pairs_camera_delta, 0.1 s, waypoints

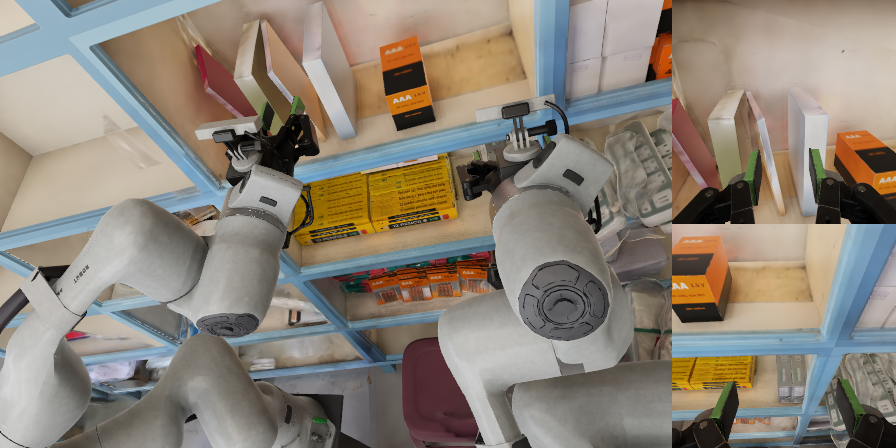R 246 -105 685, 18 -50 85, 94 -18 -31, 87. L -80 -173 732, 13 -85 51, 93 -8 -36, 46. Camera 1006, -33 -51 -79

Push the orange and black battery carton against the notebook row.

R: position x=-31 y=-8 z=+19 rotation rx=+2.2 ry=-1.9 rz=-0.8 grip=+1 | L: position x=-44 y=+42 z=-14 rotation rx=-1.5 ry=+1.2 rz=+3.7 grip=+1
